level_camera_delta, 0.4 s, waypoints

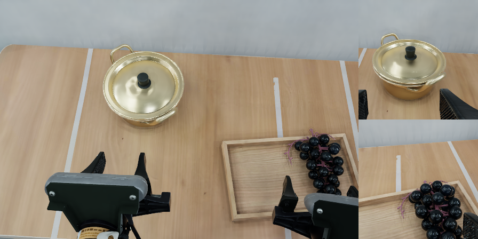R 227 568 169, 11 46 88, 99 4 -15, 99. L -88 520 198, 9 36 93, 99 -8 -7, 59. Camera 707, 0 89 46, 100 0 0

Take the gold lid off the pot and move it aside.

R519494512462497488500 L505468562461503506498
